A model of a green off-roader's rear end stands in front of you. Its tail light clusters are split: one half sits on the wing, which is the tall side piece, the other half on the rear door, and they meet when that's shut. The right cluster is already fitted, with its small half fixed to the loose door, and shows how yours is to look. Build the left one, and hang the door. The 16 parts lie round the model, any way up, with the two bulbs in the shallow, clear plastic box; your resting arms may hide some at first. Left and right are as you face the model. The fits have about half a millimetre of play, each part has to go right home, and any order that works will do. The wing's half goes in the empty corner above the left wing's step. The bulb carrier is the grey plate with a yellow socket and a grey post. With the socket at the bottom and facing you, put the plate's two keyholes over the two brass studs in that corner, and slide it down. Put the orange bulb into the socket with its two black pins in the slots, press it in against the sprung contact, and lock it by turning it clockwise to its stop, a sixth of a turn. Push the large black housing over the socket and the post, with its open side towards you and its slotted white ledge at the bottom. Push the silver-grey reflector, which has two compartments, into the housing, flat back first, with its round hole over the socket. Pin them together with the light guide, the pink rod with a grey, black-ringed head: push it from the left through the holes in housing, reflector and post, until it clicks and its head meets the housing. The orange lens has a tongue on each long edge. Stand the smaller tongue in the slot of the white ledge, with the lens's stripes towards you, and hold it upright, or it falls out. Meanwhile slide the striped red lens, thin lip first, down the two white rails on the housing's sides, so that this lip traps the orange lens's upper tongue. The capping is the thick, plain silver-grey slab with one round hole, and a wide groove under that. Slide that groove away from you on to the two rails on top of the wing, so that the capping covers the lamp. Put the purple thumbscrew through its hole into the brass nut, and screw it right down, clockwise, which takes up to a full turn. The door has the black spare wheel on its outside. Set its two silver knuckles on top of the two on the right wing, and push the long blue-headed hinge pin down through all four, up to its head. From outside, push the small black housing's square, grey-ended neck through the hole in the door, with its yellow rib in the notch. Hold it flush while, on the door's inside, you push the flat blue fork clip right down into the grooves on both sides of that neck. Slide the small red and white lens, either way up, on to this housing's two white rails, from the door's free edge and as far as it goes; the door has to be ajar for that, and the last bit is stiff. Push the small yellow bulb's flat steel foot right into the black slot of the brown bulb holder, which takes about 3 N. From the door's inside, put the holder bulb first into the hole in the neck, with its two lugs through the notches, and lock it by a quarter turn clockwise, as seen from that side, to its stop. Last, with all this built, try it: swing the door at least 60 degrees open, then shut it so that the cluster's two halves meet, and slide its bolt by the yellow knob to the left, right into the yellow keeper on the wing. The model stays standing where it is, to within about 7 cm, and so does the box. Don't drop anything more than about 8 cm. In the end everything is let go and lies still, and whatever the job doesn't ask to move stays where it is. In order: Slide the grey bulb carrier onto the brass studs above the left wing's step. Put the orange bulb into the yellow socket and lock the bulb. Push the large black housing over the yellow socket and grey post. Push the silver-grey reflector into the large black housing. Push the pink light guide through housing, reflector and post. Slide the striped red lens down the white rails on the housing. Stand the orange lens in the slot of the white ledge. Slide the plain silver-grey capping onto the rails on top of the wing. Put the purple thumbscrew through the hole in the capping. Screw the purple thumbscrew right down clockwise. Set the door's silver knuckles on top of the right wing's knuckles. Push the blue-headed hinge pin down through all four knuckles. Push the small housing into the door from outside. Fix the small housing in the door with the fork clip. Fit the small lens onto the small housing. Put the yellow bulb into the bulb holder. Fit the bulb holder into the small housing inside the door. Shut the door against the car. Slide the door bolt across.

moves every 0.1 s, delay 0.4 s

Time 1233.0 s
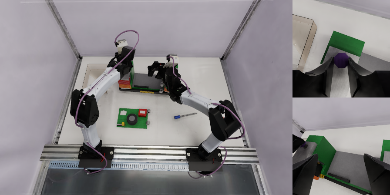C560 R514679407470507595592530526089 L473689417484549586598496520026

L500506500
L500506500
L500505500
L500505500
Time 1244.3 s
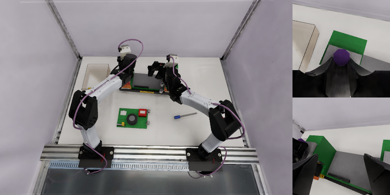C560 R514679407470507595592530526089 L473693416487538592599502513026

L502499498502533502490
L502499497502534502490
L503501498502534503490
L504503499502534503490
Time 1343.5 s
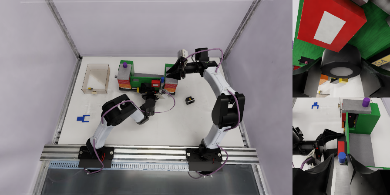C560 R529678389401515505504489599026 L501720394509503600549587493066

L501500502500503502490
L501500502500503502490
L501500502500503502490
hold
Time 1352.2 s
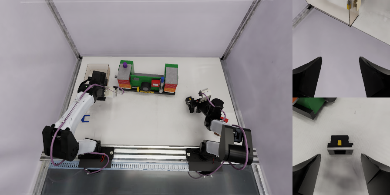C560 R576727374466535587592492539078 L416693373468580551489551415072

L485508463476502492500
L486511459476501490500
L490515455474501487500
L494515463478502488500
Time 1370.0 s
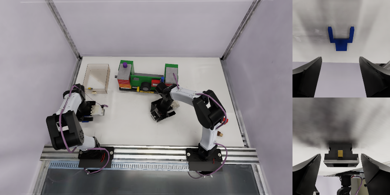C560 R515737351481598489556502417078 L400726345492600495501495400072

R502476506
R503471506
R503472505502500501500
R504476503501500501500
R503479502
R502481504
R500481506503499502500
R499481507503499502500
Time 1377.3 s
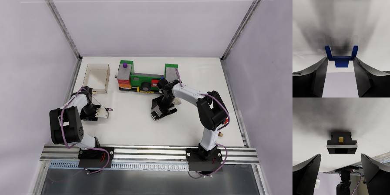C560 R517730352481598489556502417078 L406733347488599494492493401049

L523478494507505516490
L530475497510510518490
L536473500512513517490
L532472503515511516490
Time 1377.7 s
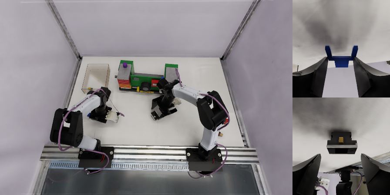C560 R517730352481598489556502417078 L420728346474596494478488403049

L532472506517510515490
L519479505514505512490
L520480505514506510490
L523478505515507509490
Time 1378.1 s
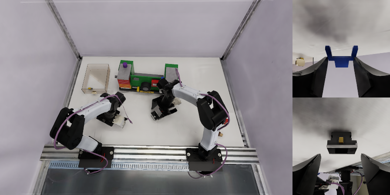C560 R517730352481598489556502417078 L431723346461592505464490407049

L521479505514507508490
L529479504515510507490
L528479503516509506490
L524480503515508506490
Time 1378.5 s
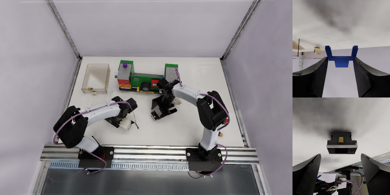C560 R517730352481598489556502417078 L441719347455587521454497411049

L531479501516510504490
L532478501517510503490
L530478500516509503490
L534478498516510502490
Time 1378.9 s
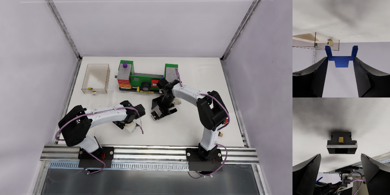C560 R517730352481598489556502417078 L451715347454581536443504418049

L534478496517510501490
L532479496516510501490
L534479492517511500490
L535478491517511499490
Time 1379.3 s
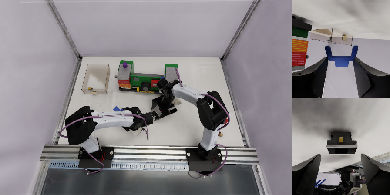C560 R517730352481598489556502417078 L463712346459575552432513428049

L533478491516511498490
L535478488516511497490
L535478486517511496490
L531479487516510496490
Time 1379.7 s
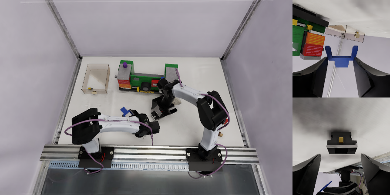C560 R517730352481598489556502417078 L474709342467569565424521439049

L531480485515510496490
L530479484515510495490
R504490497500497502500 L523481489513508496490
R509479495501493503500 L514484494510505497490
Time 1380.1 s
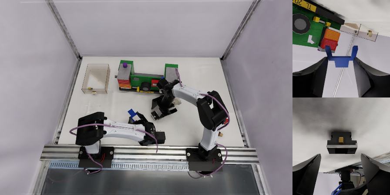C560 R517730352481598489556502417078 L485706337478562575417529452049

R508479495501493503500 L504486501508501498490
R509473491502488505500 L502487504507500498490
R506469490503486507500 L502488504506500499490
R506468489503484509500 L502489504506500499490
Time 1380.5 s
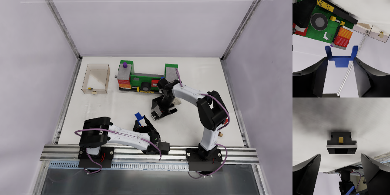C560 R518730352482598488557501418078 L492705332488557581414534463049

R503471491503487509500 L502490503505500499490
R501474491503487509500 L501493502503500499490
R499477492503488509500 L500497501
R499478492503489509500
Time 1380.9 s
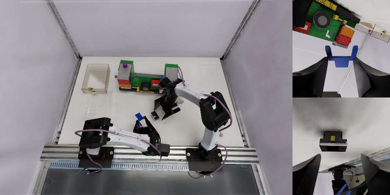C560 R522727350483598486563500423078 L493704332488555583414536463049

R500479493503490509500
R500479492503491508500
R500480491503491508500
R500482491502491508500
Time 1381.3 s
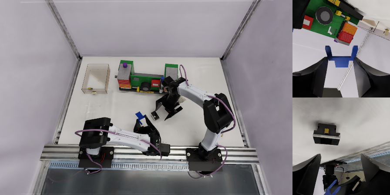C560 R524723347481597485571503430078 L493702333489552585414538465049

R499485493501493507500
R498487494501495506500
R496489496501497505500
R495489496501497505500
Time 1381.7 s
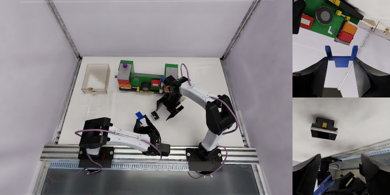C560 R525720346478596485576507435078 L493701333489552585414538465049

R495489497501498505500
R495489497501498505500
R495490498502498505500
R496492499501499503500
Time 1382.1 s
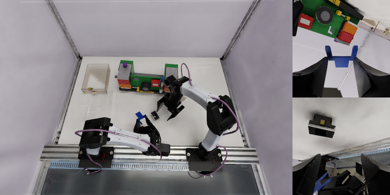C560 R526719345478596484578508437078 L493701333489552585414538465049

R497496500
R498499500
hold
hold
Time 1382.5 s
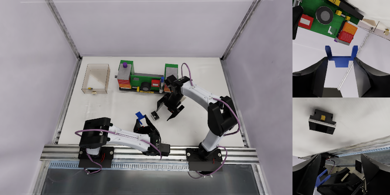C560 R525717344475596484578511439078 L493701333489552585414538465049

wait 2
R499500502
R500500502
R500500502
R500500502
R499500502
hold
R505496494502493503460
R511491486502486506460
R516486479503479509460
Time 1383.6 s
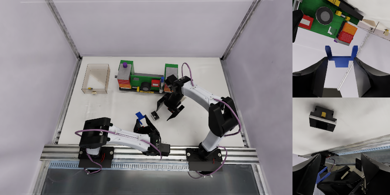C560 R525716344474595485578512439078 L493702333489552584415538465049

R519482474504476512488
R521481472505474513492
R521484469505473513500
R518487471505473513500
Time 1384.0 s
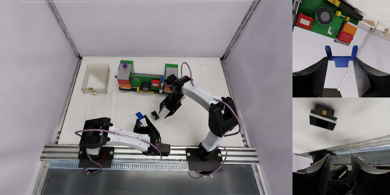C560 R525715343472595484583515446036 L493702333489553584415538465049

R516489472504473514500
R513488476505474514500
R510488479506474515500
R507488482507474515500
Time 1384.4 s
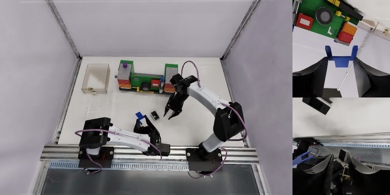C560 R530709337466593483590526465029 L493702333489553584415538465049

R504487485508474516500
R501486489508475517500
R498483493510475518500
R494480499511476519500
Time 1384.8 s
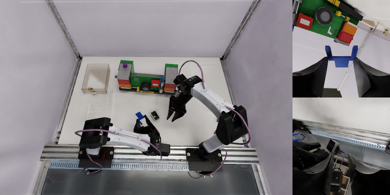C560 R533705332460589479592538488029 L493702333489553584415538465049

R491479502512476519500
R488480505512477519500
R486483506511477518500
R482485508510477518500
